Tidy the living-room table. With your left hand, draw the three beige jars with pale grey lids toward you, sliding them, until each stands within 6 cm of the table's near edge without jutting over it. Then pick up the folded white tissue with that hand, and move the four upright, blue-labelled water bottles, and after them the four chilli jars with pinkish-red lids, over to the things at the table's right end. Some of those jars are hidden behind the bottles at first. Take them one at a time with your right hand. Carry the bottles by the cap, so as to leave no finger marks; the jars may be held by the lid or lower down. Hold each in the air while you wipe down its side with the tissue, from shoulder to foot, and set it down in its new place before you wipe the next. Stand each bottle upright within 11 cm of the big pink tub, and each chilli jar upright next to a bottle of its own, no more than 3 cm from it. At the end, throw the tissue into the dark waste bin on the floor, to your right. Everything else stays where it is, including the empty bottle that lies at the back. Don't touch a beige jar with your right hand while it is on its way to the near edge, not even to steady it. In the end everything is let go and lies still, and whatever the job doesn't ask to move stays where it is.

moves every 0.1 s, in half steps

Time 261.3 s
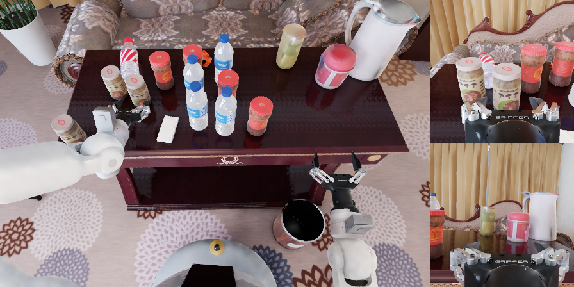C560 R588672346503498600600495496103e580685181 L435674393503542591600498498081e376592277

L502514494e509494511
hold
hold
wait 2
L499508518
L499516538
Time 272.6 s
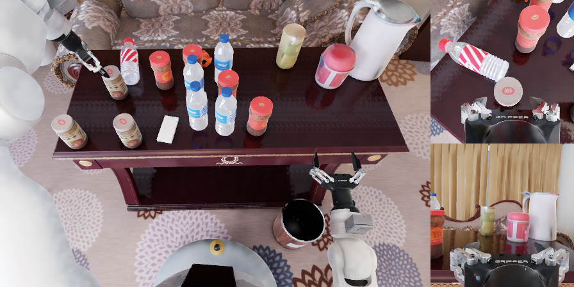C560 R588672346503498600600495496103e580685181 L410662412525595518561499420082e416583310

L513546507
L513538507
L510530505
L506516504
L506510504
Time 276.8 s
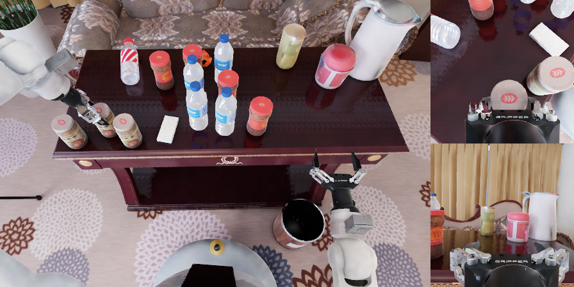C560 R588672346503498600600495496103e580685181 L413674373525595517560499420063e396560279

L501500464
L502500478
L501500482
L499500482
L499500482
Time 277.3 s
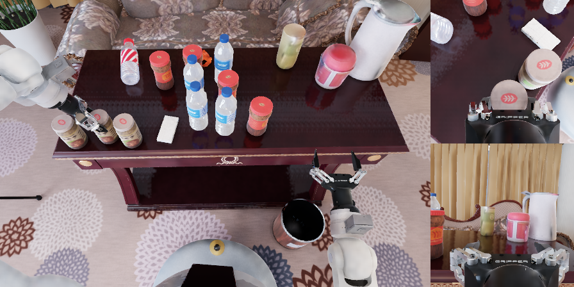C560 R588672346503498600600495496103e580685181 L413674367525595517560499420063e394558274

L499500484e503488490
L499500484e505488490
L499500484
L499500484
L499498490
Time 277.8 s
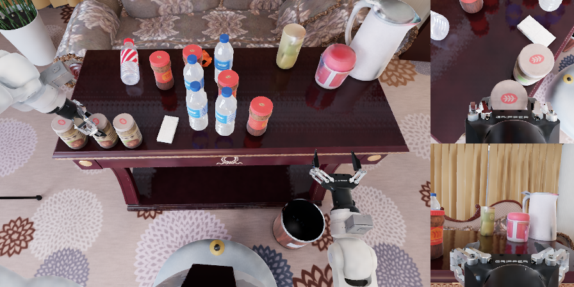C560 R588672346503498600600495496103e580685181 L413674363525595517560499420063e394557272

hold
hold
hold
hold
L498500502500500500515
L500500502500500500515
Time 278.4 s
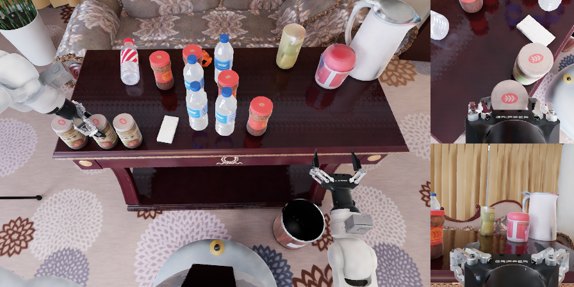C560 R588672346503498600600495496103e580685181 L413674363525595517560499420069e394556271

L500500500500500500512
hold
hold
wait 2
L491476493
L481450486
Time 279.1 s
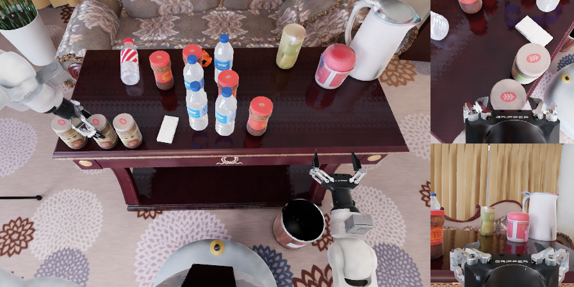C560 R588672346503498600600495496103e580685181 L412671362525595517560498420077e394555269

L468424480
L462414477
L458408477
L458408477
L458408477
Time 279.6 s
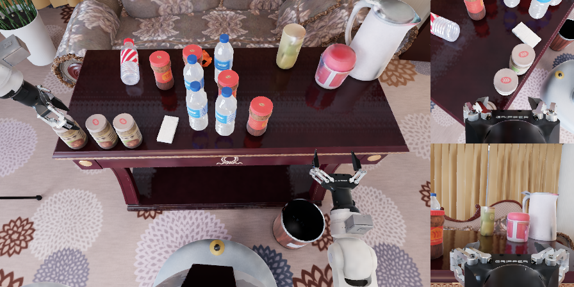C560 R588672346503498600600495496103e580685181 L404649355525595516559498419077e395548257

L458408477
L458408477e521472464
L460408477e524474468
L464420481
L467432485
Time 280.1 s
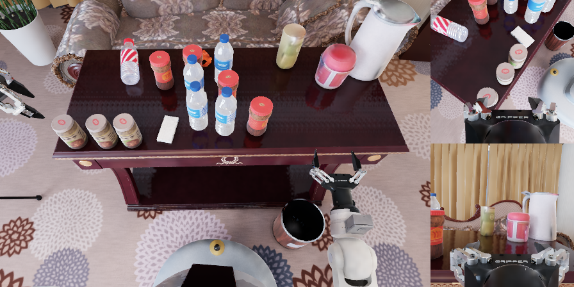C560 R588672346503498600600495496103e580685181 L395627349525595517559498420077e399543249

L479464492
L490488501
hold
hold
L520510504504494498500
L541522509510488495500
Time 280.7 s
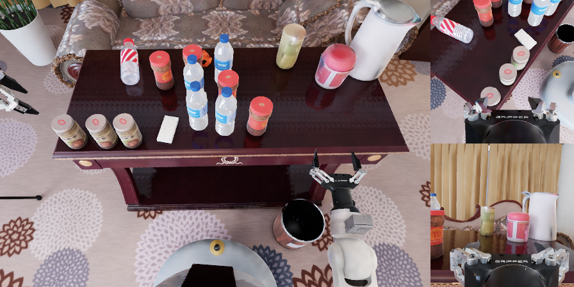C560 R588672346503498600600495496103e580685181 L395625350525595521563501422077e399542246

L557530507509488493500
L563534509509488491500
L565534509511486491500e508492479
L565534507511486491500e517486483
L560534503510488495500
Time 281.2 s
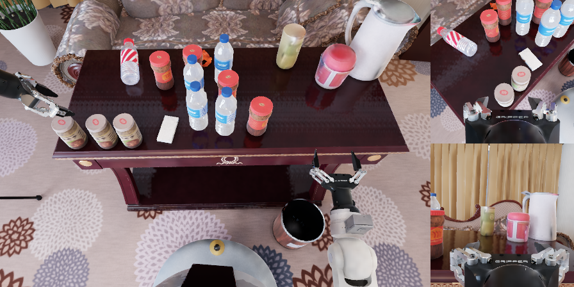C560 R588672346503498600600495496103e580685181 L410633354527590535573505432077e400541240

L563536505507488493500
L567534507509488491500
L565534507509488493500e520486498
L567532505509488493500e528480504
L561536505508488495500
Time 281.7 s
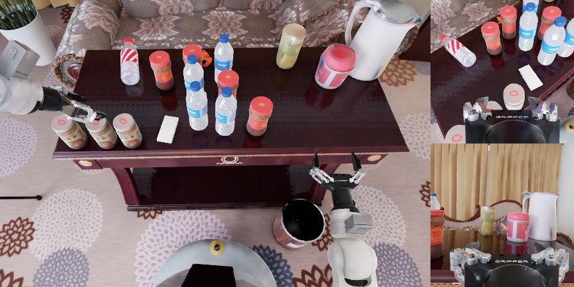C560 R588672346503498600600495496103e580685181 L426640357527583548582506443077e402540239

L563538505507488493500
L565534507509488493500
L565536505509486493500
L567538505507486493500
L564540503508486495500
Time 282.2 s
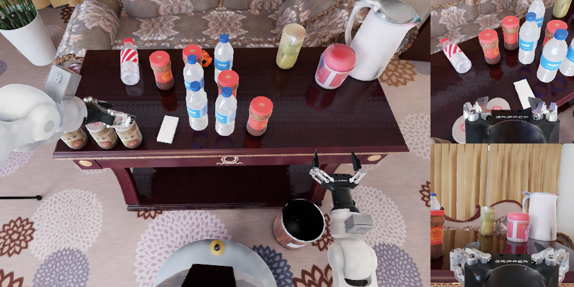C560 R588672346503498600600495496103e580685181 L441648361524576560589507456077e403540245

L563540505508486495500
L562546503507484493500
L559546505507482493500
L554552504508482495500
L551554506508482495500
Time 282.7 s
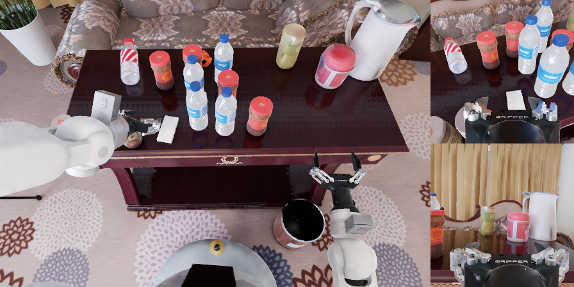C560 R588672346503498600600495496103e580685181 L454659364516569571596505473077e406542261

L545562504507484493500
L537562509511486493500
L525562506511490493500e511548591
L516556505510496495500e502550576
L508546505510496495500
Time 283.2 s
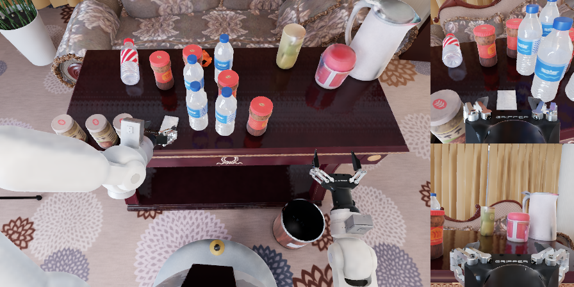C560 R588672346503498600600495496103e580685181 L461672367513559580599502483077e410552283

L504526502506498496500
L500520502504500498500
L498520506508500497500e474540522
L494526504506500500500e464548521
L496520504504500496500
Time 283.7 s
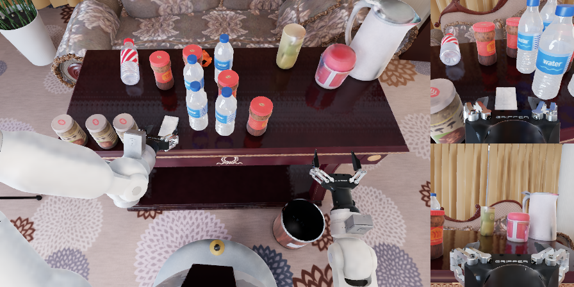C560 R588672346503498600600495496103e580685181 L461678368514554583599500483077e406561290

L498514506504500498500
L496514504504500498500
L496516504506500498500e458548505
L494516504e446556502
L496512500
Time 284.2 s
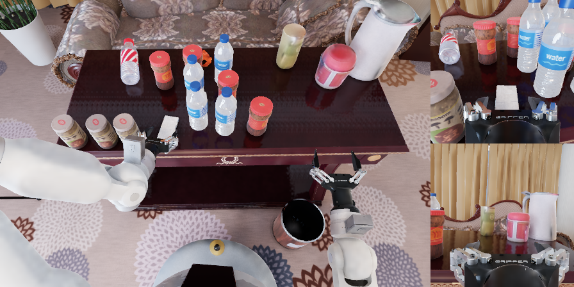C560 R588672346503498600600495496103e580685181 L461681369515551585598499483077e401569293

hold
hold
hold
L499514518
L501526532502502500500
L499526534e475550510
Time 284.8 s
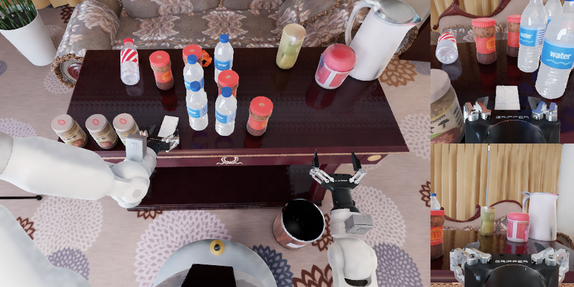C560 R588672346503498600600495496103e580685181 L461684373516550585598499481077e400573295

L500514520e462546497
L497510516
L503512516
L503514516e484530503
L503510514e478534498
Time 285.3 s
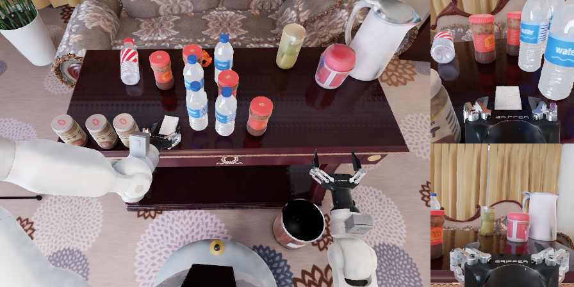C560 R588672346503498600600495496103e580685181 L462688377517550585598499481077e395581296

L499508512
L501508512
L503510512
L503508512e488526499
L502504506500500500460e484522495
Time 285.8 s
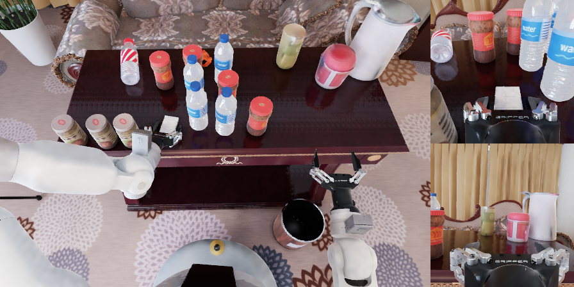C560 R588672346503498600600495496103e580685181 L462690380517550585598499481077e393586296

L498502502500498500460
L502498502500500500460
L500500500500500500460
L500500500500500500460
L500500500500500500460
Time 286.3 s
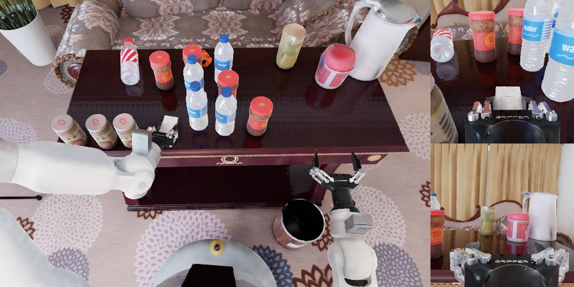C560 R588672346503498600600495496103e580685182 L462690380516550585598499482049e392587296

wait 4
R487486513498500500494 L500486500
R476470528498498500494 L500472500
R463450537500496500490 L502464500
R463450539500496500493 L504462498
R459446541500496500489 L504460498e480488474
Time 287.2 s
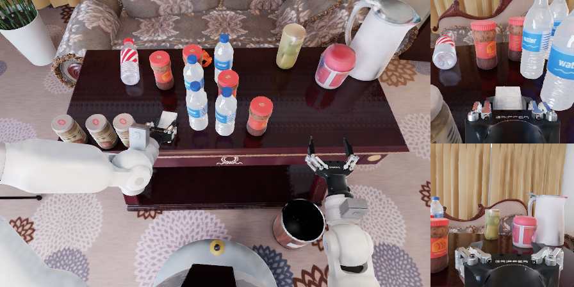C560 R583666352502501600600495498093e583689191 L461684380515550585598500482049e391583293

R461448541498496500492 L504458498e480488472
R459444541500496502489 L502456498500502500490
R461446541500496500493 L502456498500504500490
R459448541500496500490e529512586 L504458498500506498490
R461446539500496500493e535504589 L502460498500508500490
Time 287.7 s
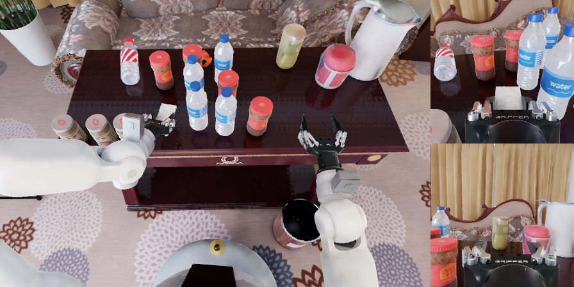C560 R573653364500504600600496500076e588695214 L462672380519550584598499478050e385580284

R457450540498496500489 L500460496500514500490
R459450539498496500492 L502460494500520500490
R455452538498496502488e542482595 L498460496500520500490
R453454536498496502492e584452592 L498458498500520500490
R444462531498496496490 L496458500502520500490
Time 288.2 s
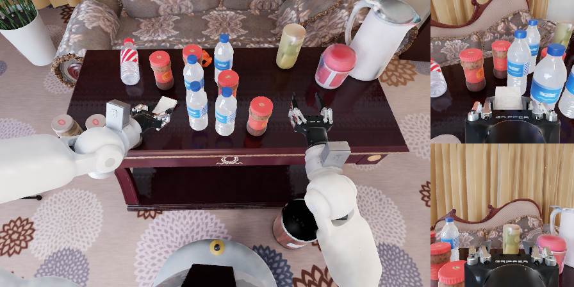C560 R562642373497507600600498503060e598691237 L464662378535551579592499460050e378578271

R440466525498496496493 L496458498502520500490
R431474518498494498500e537456579 L496460496500520500490
R433478511 L496458498500520500490
R428486504498496500500 L496458500500518500490
R424494498496494502500e499474566 L496458500502518500490
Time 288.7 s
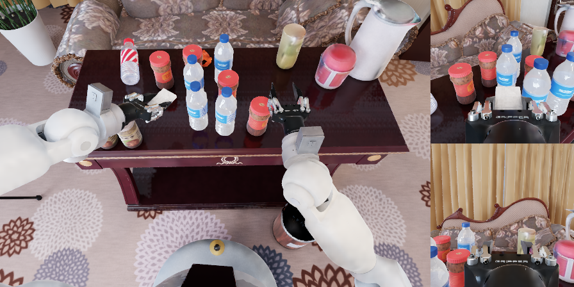C560 R545637376495510599600498506055e602684256 L464652377550551570582499443050e374578261

R425494496e495476563 L496458500502520500490
R427496494498496498500 L494460500500520500490
R423498492496496500500 L494458500500520502490
R425498492498496500500e473488558 L494458500500520502490
R425498492498496500500e472484554 L496458500500518500490
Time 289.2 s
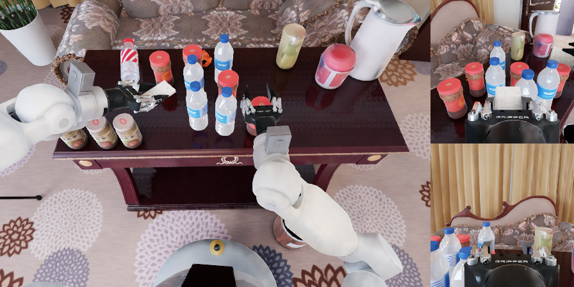C560 R528637374493512599600498508055e597681270 L465642375563551559569499427050e373577257

R427500492498496500500 L496458502502518500490
R425498492498496500500 L498458500502520500490
R427500492496496500500e458488552 L496456500500520502490
R425500492e462478553 L496456502502520502490
R429496494498496498500 L496454502502520500490
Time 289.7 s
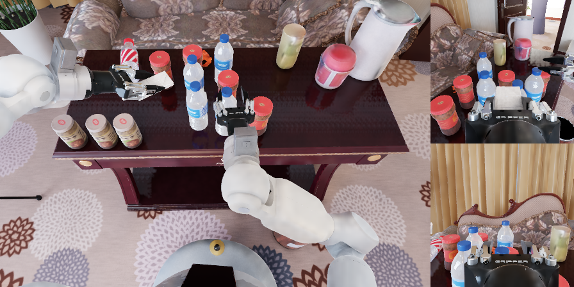C560 R510637372490515598599499510055e586679282 L465631373573551545553499415050e375574258

R425500492496496500500 L496460500500520500490
R429498494498496500500e456478546 L496460502502520502490
R455500496e493464541 L496474504502510500490
R466496497 L496478504500508500490
R462500497498500500500 L502478498500514500490
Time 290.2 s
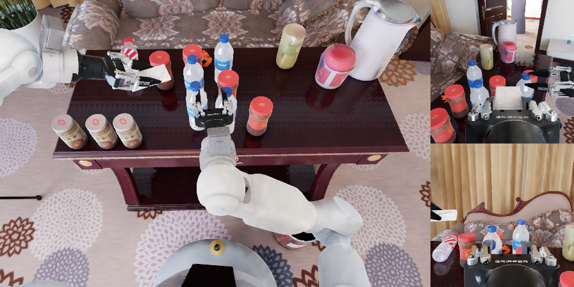C560 R497637370488517598599499512055e578675291 L465624372579551534540499408050e378571261

R455502496e478474532 L500474504502512500490
R474500498e492478523 L498486502500506500490
R484504499 L498488500500506500490
R486514499 L500486498500508500490
R486520497e506490505 L500486502500506502490
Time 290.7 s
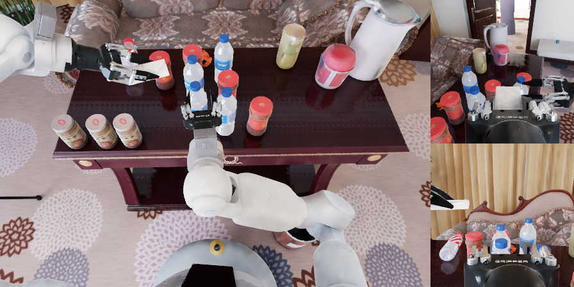C560 R491638370488517598599500513055e574673294 L465619372581551528533499406050e380569264

R488516497e509488507 L500488502500504502490
R490512499e509488507 L500490500500506500490
R492510501500498500500e509488507 L500492500
R492512501e509488507 L500492502502504500490
R496508500 L500492498
